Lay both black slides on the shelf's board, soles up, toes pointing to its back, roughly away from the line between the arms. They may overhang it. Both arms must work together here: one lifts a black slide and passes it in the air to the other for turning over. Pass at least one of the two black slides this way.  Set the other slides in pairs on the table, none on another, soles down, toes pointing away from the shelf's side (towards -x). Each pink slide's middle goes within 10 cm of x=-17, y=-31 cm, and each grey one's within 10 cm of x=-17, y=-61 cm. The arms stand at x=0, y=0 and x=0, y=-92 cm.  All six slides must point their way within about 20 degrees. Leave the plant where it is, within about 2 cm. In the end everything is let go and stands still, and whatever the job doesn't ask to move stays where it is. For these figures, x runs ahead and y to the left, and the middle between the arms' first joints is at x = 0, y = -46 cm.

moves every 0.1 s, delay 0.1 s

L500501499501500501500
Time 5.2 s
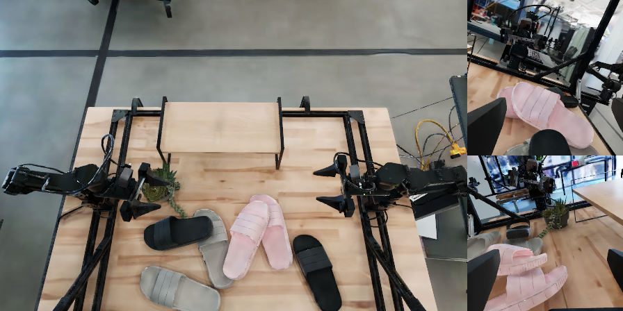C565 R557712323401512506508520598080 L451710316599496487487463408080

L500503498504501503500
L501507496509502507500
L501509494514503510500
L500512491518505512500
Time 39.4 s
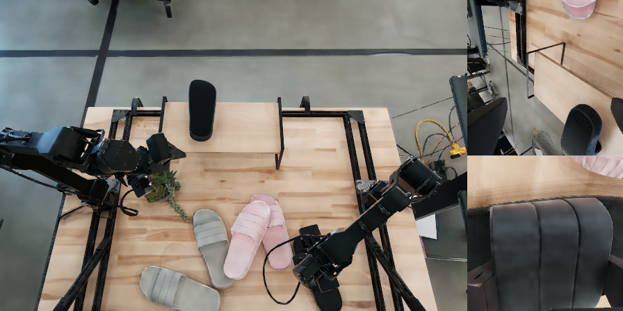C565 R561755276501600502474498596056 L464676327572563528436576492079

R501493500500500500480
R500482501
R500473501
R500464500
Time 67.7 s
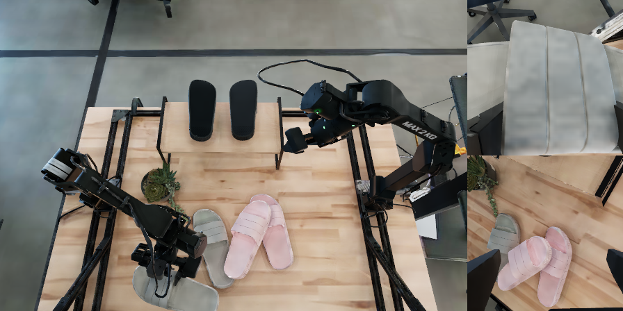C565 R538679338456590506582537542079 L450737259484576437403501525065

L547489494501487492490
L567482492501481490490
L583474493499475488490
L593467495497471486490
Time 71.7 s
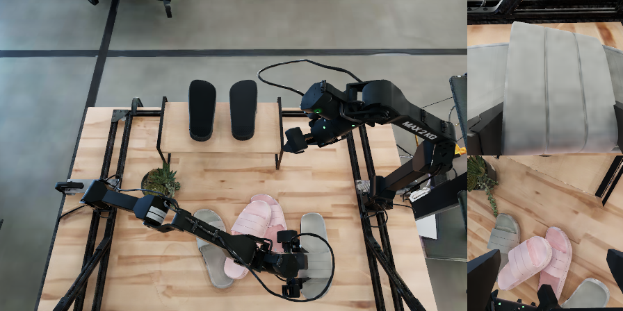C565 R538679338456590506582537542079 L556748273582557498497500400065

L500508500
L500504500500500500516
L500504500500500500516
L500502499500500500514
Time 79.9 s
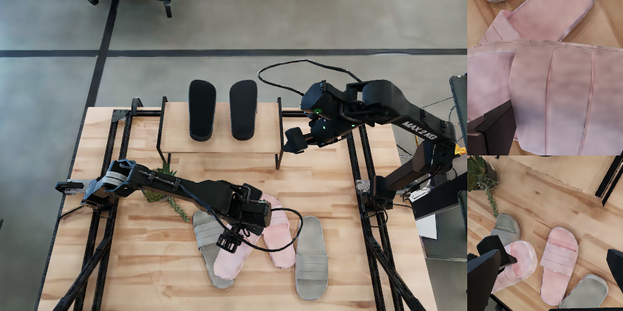C565 R538679338456590506582537542079 L508728299529596499454512412060

L488499492503511502490
L487501492503511503490
L487501492503511503490
L488500492503511502490
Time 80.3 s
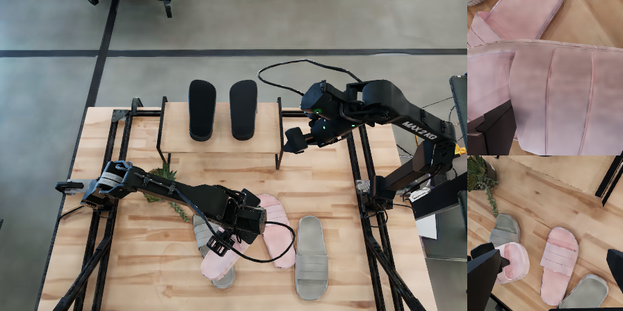C565 R538679338456590506582537542079 L503728296525597498441514421060

L488500491503512502490
L487501492503512502490
L488501493503511502490
L487500492503511502490
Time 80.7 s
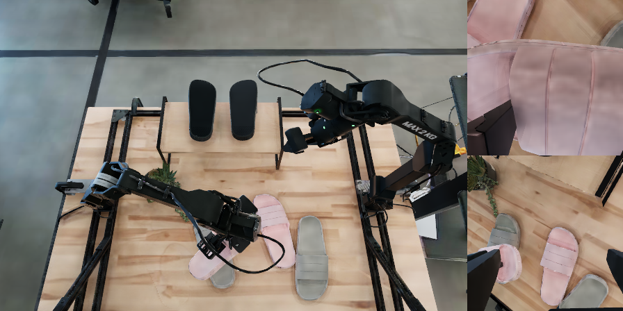C565 R538679338456590506582537542079 L498728292522598498428515432060

L488500492503512502490
L488501492503512502490
L488501493503513502490
L487501493503513502490
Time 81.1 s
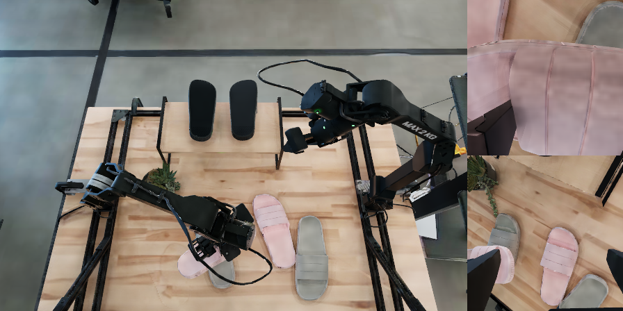C565 R538679338456590506582537542079 L494728289519598498418515445060

L487501492503513502490
L487502492503513502490
L487502493503513502490
L488501492503513501490
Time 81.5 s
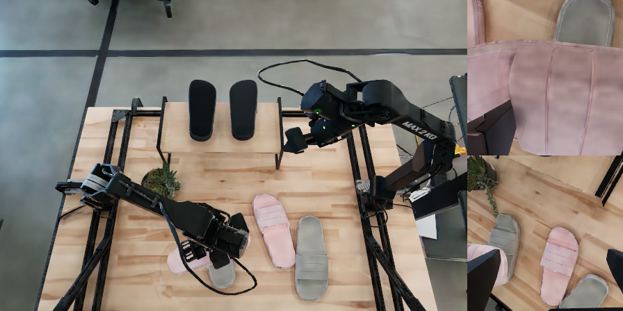C565 R538679338456590506582537542079 L489728286516599499409514462060

L488502493503513501490
L487502493503514501490
L487503493503514502490
L488502493503514501490
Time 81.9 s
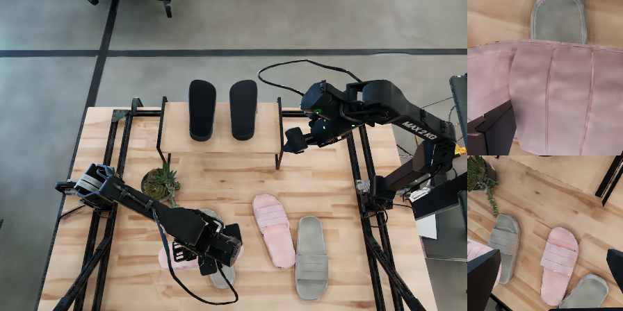C565 R538679338456590506582537542079 L484729282514599499403513480060

L488503493503514501490
L488502493503514501490
L489502492502514501490
L488503493502515501490
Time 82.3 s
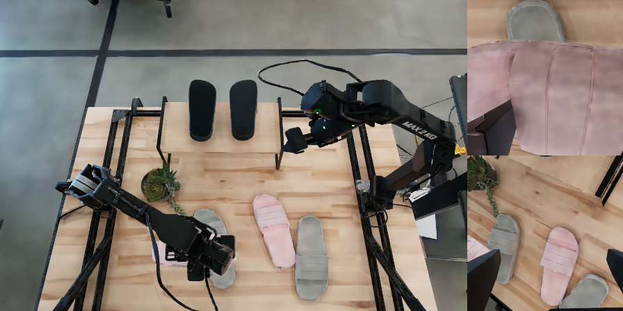C565 R538679338456590506582537542079 L479730279512599500401512500060

L487504493503515501490
L488503493503515500490
L488504493503515500490
L488505494503515501490
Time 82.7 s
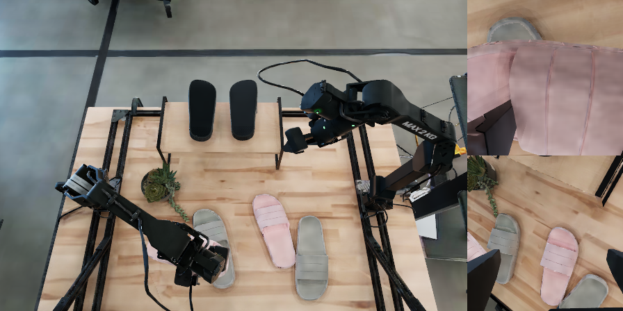C565 R538679338456590506582537542079 L474731276511599501403511521060

L488504494502516501490
L489505494502516500490
L489505493502516500490
L489505493503516500490
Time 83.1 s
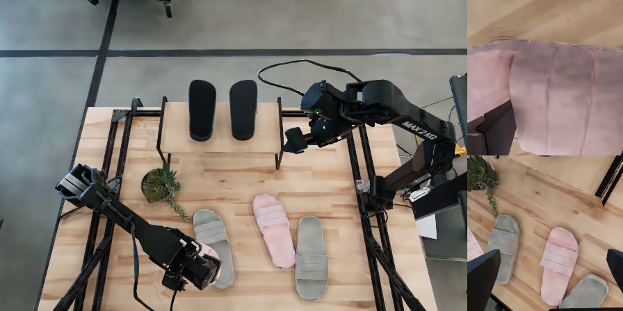C565 R538679338456590506582537542079 L470733273511599501410509542060

L488505493502516500490
L488505494502516500490
L488506494503516500490
L490506494503516500490
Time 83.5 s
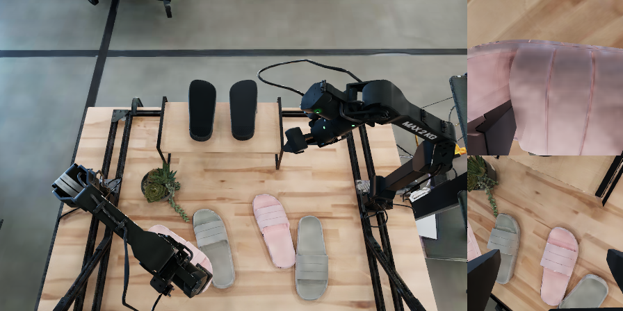C565 R538679338456590506582537542079 L465735270511599501421508561060

L489506493502516500490
L489507493502516500490
L489506494502516499490
L490507494502517499490
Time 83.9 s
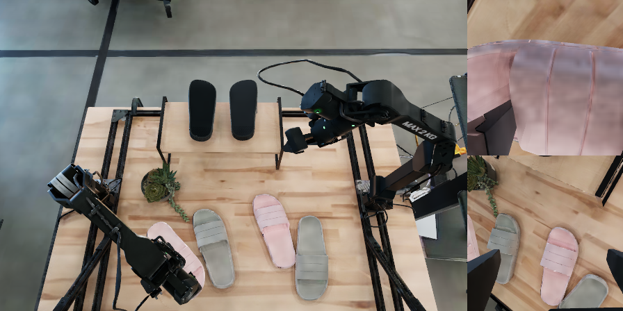C565 R538679338456590506582537542079 L461737268511599502437506577060

L490507493502517499490
L489507494502516499490
L490508495503516499490
L490508494502516499490
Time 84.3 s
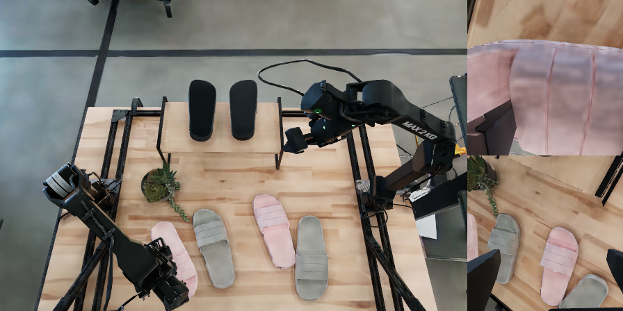C565 R538679338456590506582537542079 L457740265512599501457504590060

L490508493502516500490
L491508494502516499490
L491508494502517499490
L490509494502516498490
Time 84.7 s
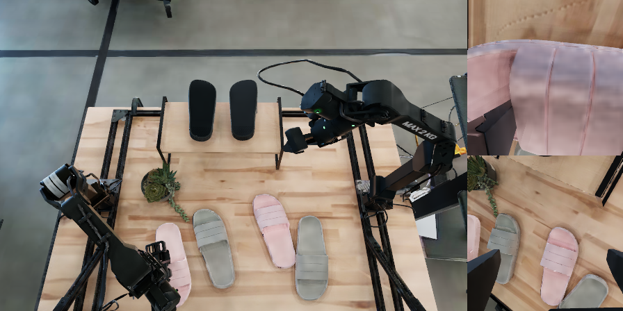C565 R538679338456590506582537542079 L453743262513599501478502598060

L491509494502515498490
L493510495502512499490
L494511497501510499490
L497512498501505500490
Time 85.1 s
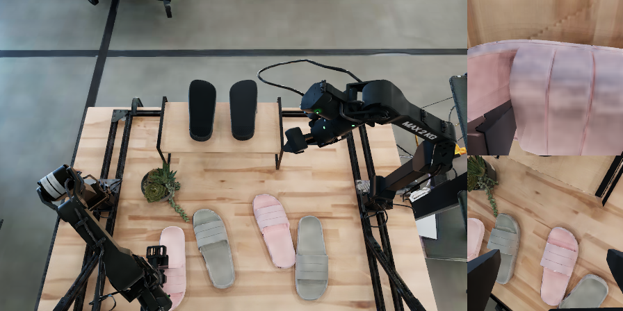C565 R538679338456590506582537542079 L449747259515599500498501600060

L499514500
L500513500
L500512501
L501508500
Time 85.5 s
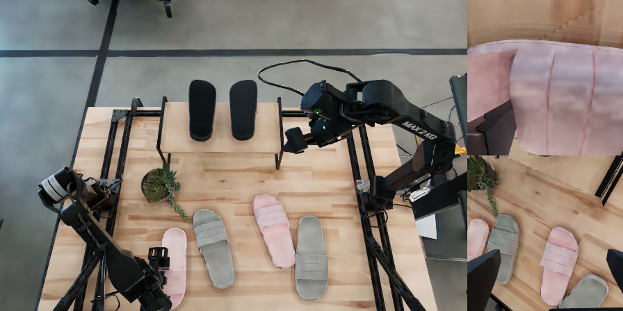C565 R538679338456590506582537542079 L449752259515599500501500600060

L500506500
L500503500500500500521
L499502501500500500521
L499502501500500500517
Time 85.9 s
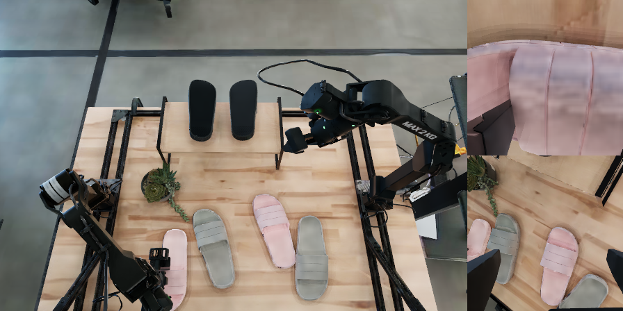C565 R538679338456590506582537542079 L449754259515599500501500600069

hold
L499495501
L498489501
L497479500
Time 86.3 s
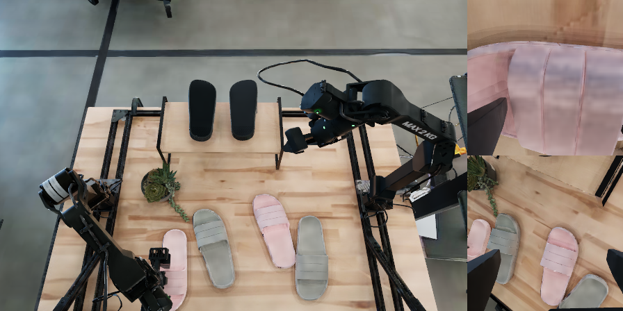C565 R538679338456590506582537542079 L448753259515599499501501600079

L495472500
L496476500
L497484501
L499493500
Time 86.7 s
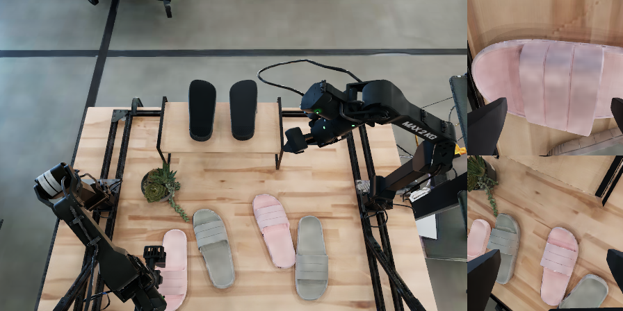C565 R538679338456590506582537542079 L447744259515599499501501600079

L499498500
L500500501
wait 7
L504500501
L515498506501497503500
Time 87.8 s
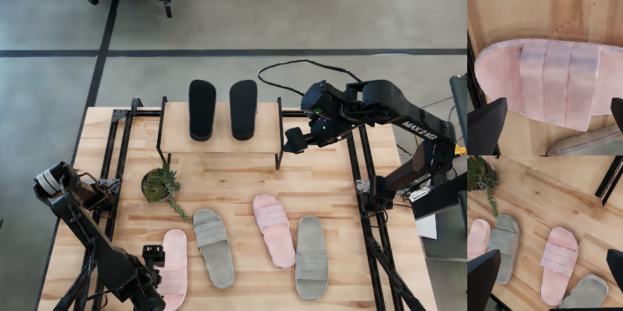C565 R538679338456590506582537542079 L447743259515599499501501600079

L528496512502495506500
L540495521502493509500
L548494529500492510500
L552494537499491511500
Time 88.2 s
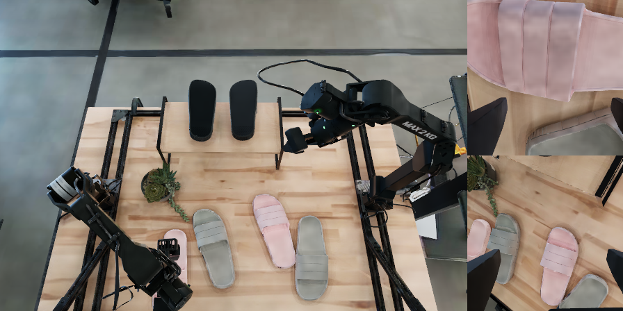C565 R538679338456590506582537542079 L459742266506600502493498600079

L551496545498490512500
L547498551497490512500
L539499552495490511500
L530499547495491509500
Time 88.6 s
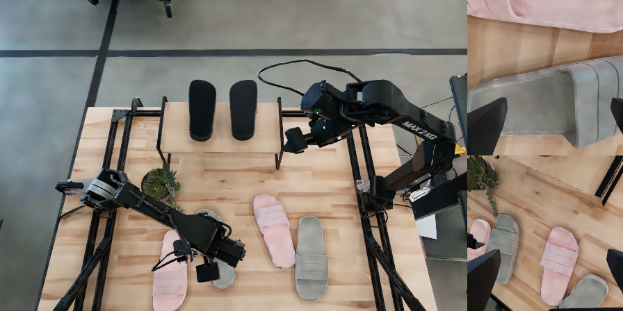C565 R538679338456590506582537542079 L479740284490599499479499598079

L521499538495493507500
L512500524497496504500
L505500509
hold
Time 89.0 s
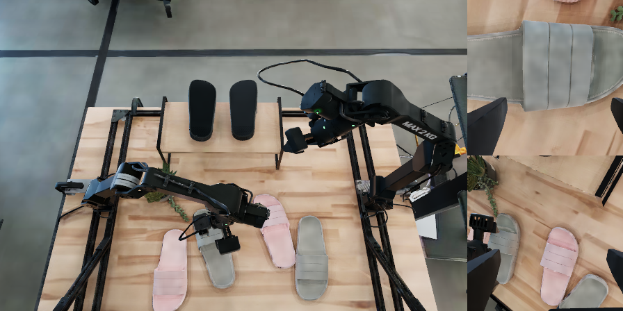C565 R538679338456590506582537542079 L486740298482598492470502595079

hold
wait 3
L500501501
L500504501500501501500
L499508502500501502500
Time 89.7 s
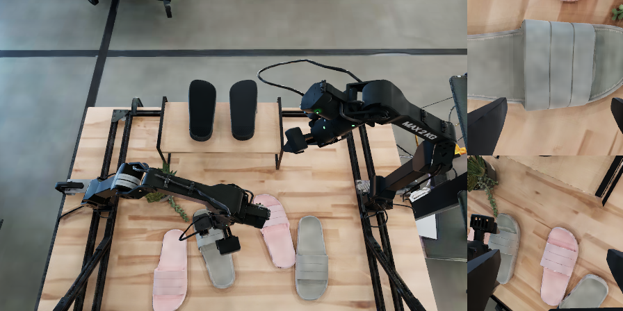C565 R538679338456590506582537542079 L486741297482598492470503595079

L498511502501501503500
L497513501501501504500
L496512501500501504500
L496512500499501504500
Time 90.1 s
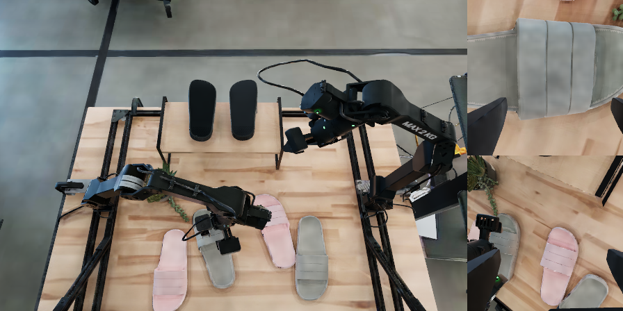C565 R538679338456590506582537542079 L486745298478597492471501596079

L495513499499500504500
L495513499499500505500
L496513499499500505500
L496513499499500505500
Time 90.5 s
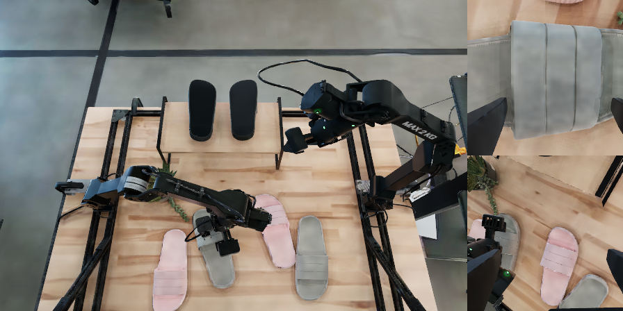C565 R538679338456590506582537542079 L484750297472596491472501596079

L496512498499500504500
L496510499
L496509499
L498506500
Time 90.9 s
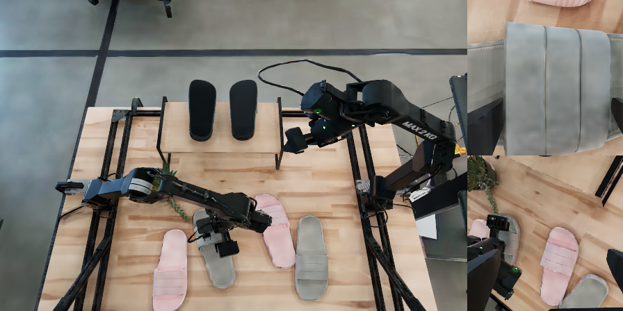C565 R538679338456590506582537542079 L482755297467594490471500596079

L499503500
L499502499500500501460
L498502500500500501460
L499501500499500500468
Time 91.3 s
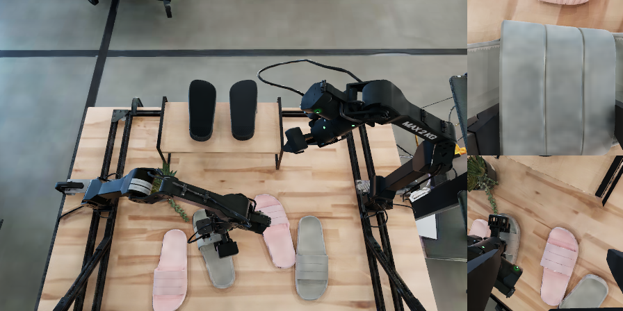C565 R538679338456590506582537542079 L482756297467594490472500596065

L499499500500500500473
L499495500500500500473
L500493500500500500473
L500483501499500497490
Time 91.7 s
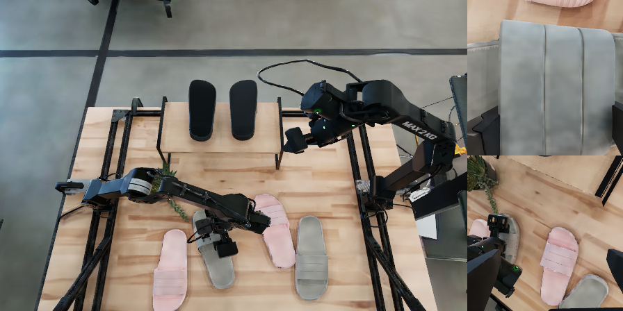C565 R538679338456590506582537542079 L481756296467594490472500596063

L500472500498500494490
L500464500498500492490
L499462500498501492490
L499471500498501494490
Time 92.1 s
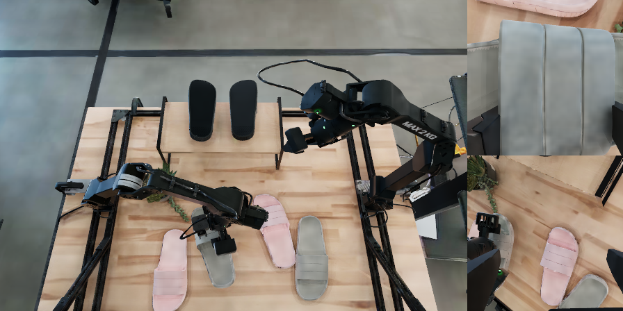C565 R538679338456590506582537542079 L482744296475596488472505596063

L500481500499500495490
L500492500
L500498500
hold
